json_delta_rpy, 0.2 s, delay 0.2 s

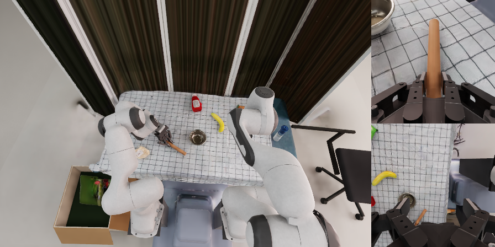R 330 -248 502, -1 1 -100, -100 1 1, 85. L 472 176 25, -34 -56 -76, -85 52 0, 23. Camera -159 13 1440, 49 3 -87, 4 -100 -1

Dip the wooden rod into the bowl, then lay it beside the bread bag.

{"left": {"position": {"x": 10.9, "y": -10.0, "z": 37.0}, "rotation": {"roll": 4.8, "pitch": -2.9, "yaw": -1.3}, "grip": 0.00}}
